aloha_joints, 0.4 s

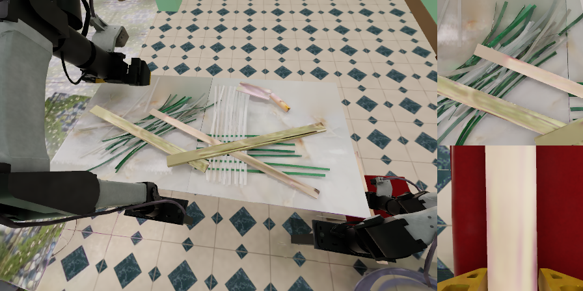R joints -60 150 46 26 -25 -61, 208 -530 -217, 47 4 -88, 6 -100 -1, 29. L joints 14 77 98 -83 6 12, 277 361 315, 49 3 -87, 2 -100 -2, 94. Camera -55 36 619, 46 14 -88, 16 -98 -7
[0.236, 1.340, 1.715, -1.444, 0.098, 0.207, 1.00, -1.055, 2.615, 0.795, 0.462, -0.432, -1.073, 0.31]

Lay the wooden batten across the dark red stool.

[0.236, 1.340, 1.715, -1.444, 0.098, 0.207, 1.00, -1.041, 2.706, 0.847, 0.484, -0.424, -1.077, 0.00]
